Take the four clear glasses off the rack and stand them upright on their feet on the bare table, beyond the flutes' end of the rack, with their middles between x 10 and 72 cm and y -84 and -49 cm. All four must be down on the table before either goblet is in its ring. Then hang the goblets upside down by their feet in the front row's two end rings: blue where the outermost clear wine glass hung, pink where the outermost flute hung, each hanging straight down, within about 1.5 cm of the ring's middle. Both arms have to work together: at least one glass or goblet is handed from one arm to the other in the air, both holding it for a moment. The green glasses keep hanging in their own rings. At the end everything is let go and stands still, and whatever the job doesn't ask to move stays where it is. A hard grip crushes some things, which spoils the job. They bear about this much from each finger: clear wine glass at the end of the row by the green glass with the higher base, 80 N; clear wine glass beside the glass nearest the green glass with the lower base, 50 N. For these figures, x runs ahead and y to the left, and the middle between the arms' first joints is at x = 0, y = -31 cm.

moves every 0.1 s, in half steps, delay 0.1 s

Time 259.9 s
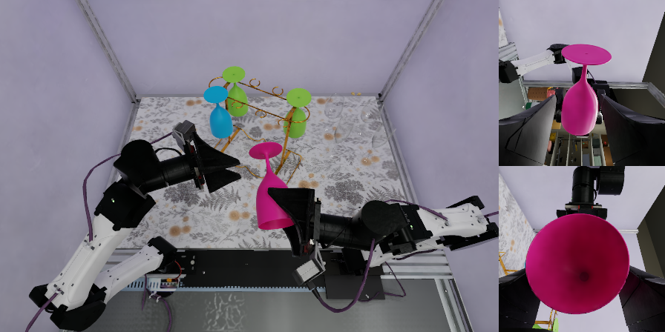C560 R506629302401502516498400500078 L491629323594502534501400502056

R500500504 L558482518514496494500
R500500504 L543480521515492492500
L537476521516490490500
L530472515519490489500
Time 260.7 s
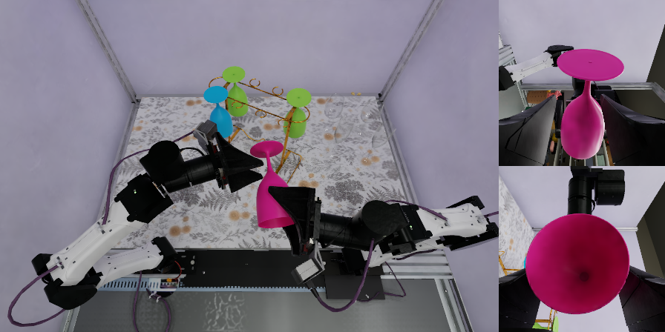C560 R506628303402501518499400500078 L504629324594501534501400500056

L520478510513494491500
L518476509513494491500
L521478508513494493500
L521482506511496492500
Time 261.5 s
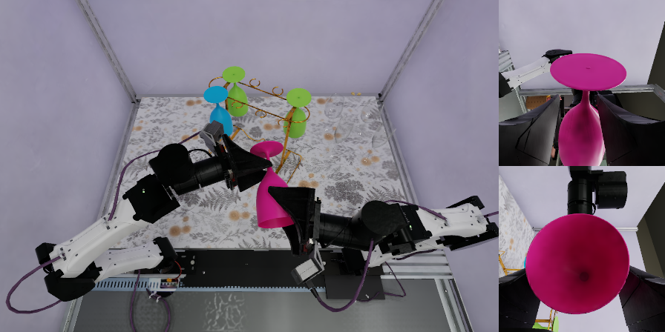C560 R506628303402501518499400500078 L507629324593498537499400497046

L506482505510500494500
L506484505509500496500
L504484504509500496477
L505484503510500494477
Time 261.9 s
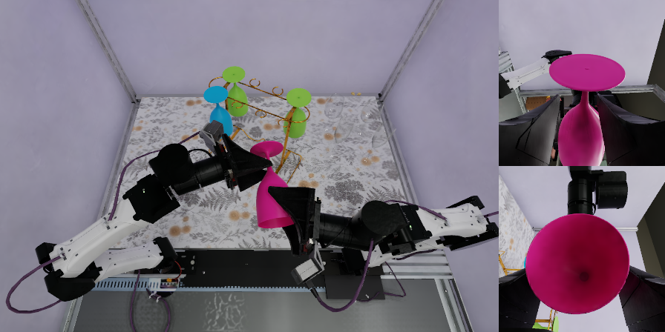C560 R506628303402501518499400500078 L507629324593498537499400497040

L505482503510500494483
L505486503509500496500
L505486503509500496500
L505486503509500496500
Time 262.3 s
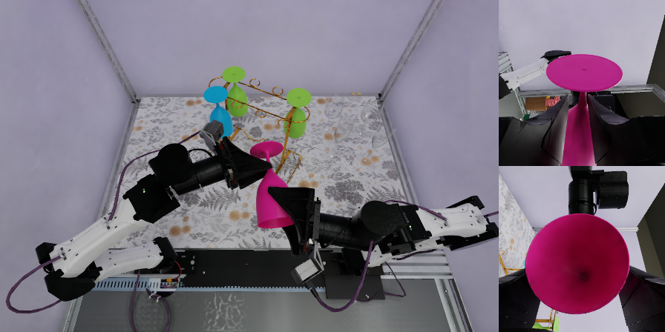C560 R506629303402502518498400500078 L507628324593497537499400497023

L505486503509500496500
L505486503509498496478
L505486503509498496478
L504494504505498498487
L504496504504500500490
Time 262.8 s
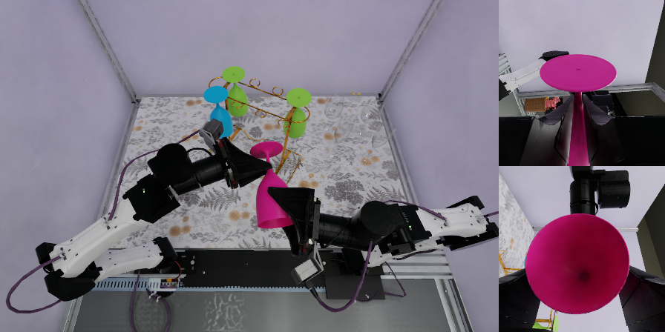C560 R506629303402502518498400500078 L507627324593496537497400495012

L504496504504500500490
L504496504504500500490
L505496503
L505496503
L505498503
L505498503
L505498503
L505498503
L504498504
L504498504
L503498504
R499498497497498501514 L504498502
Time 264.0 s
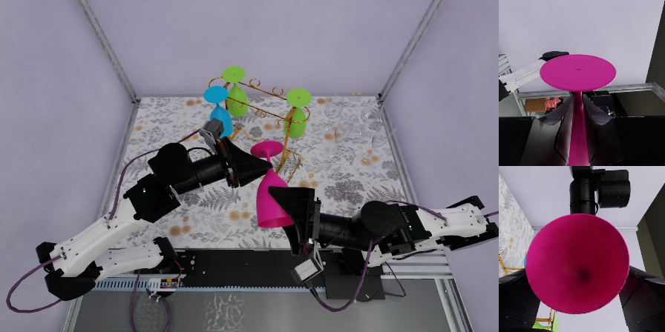C560 R506629303402502518498400499078 L508627324593495537497400495012

R499498497497498501513 L504498502
R498498499497498501512 L504498502
L502496501
L500494500
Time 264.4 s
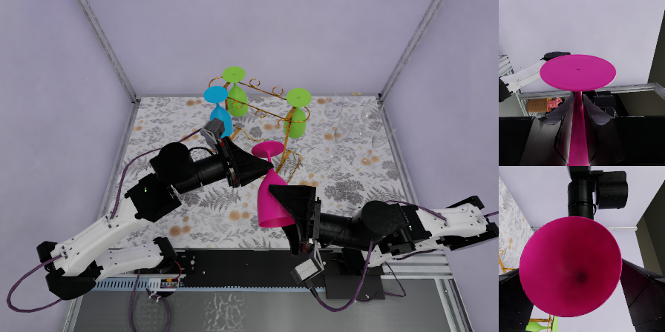C560 R506628303402501518499400500090 L508627325593496537498400494012

R499502497 L500494500
L500494500
R514502498 L500494500
R529502501 L500494500
R559502503 L485494499
R580510506 L472496497
R573512505 L470498496
R575520506502500492500 L452508494505500503490
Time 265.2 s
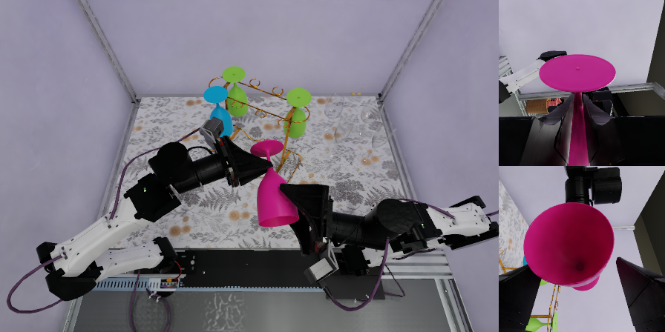C560 R516625303401496515505400501090 L506626325592494538497400492012

R575530506502500487500 L441524493507500508490
R564540503504500482500 L441536493507498513490
R555546485504486484500 L445554495514498521490
R538554470506478483500 L453568496522496527490
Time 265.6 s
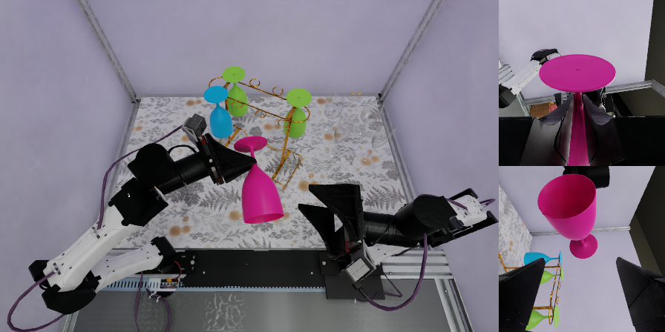C560 R526625300400495508505400502090 L497624325591491541497401484012

R518562455506472483500 L459578506530494533490
R502568447509470482500 L464578509534494535490
R495560462510480485500 L475574510538494537490
R496544476508486488500 L482572513538494537490
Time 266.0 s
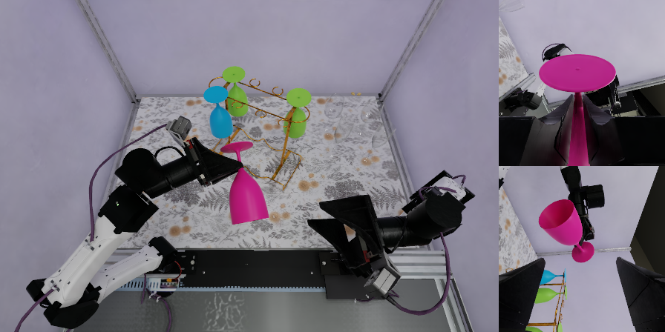C560 R529629293400497490503400502090 L490630327589494545511406466012

R501530485506490492500 L492574521539494538490
R501528489506492492500 L499574529539492538490
R498530490506496492500 L506572537540490536490
R496532494507498490500 L513568542540488536490
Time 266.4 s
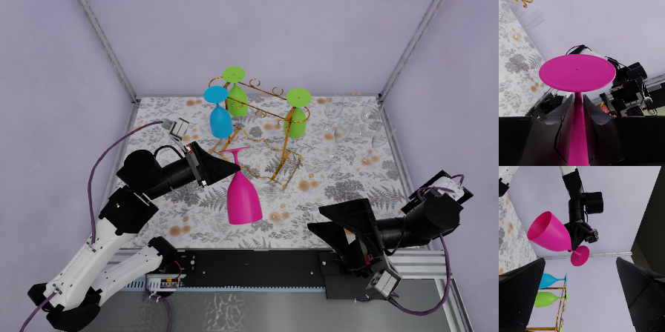C560 R529629292401496487503400503090 L490637330588498547525419448012

R496532494507498490500 L519562547544488533490
R496530500507502490500 L524554550545486531490
R496530500507502490500 L530552557547486532490
R497530501507502490500 L530546557547484530490
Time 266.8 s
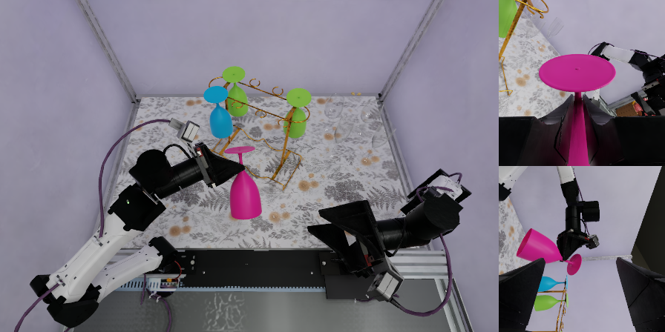C560 R529630291401496485503400503090 L493644335587501550539436434012

R496530500507502490500 L530540560548484529490
R496530500507502490500 L528538556549484527490
R496530500507502490500 L530530557551484528490
R496530500507502490500 L530530557551486528490
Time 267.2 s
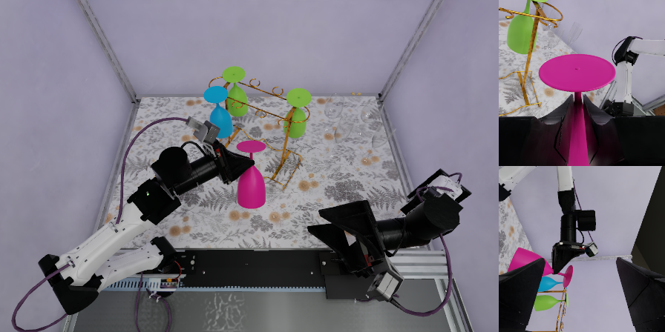C560 R529630291401496485503400503090 L499650343584502555550459424012

R496530500507502490500 L533528559551486528490
R496530500507502490500 L533528559549486527490
R496530500507502490500 L522520545538488519490
R496528500506502492500 L521516539531490513490
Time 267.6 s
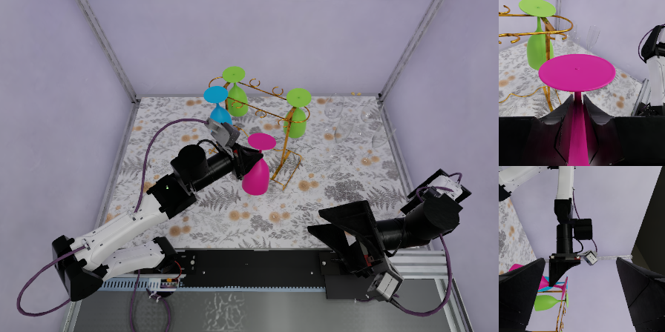C560 R529630290401498485502400502090 L506654351581501558558484420012

R497522501504502493500 L516510535526490506490
R501512503 L520510532522492504490
R503504504 L518516527518494504490
R503502504 L511514519512494504490
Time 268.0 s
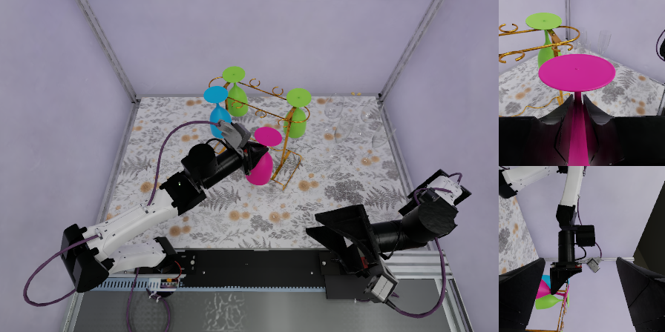C560 R528633290401501485499400500090 L509654356579496561561495421012

R502502505 L506508514509496500490
R502500505 L506502510508496497490
R503500504 L508502511506498496490
L510504512505498498490
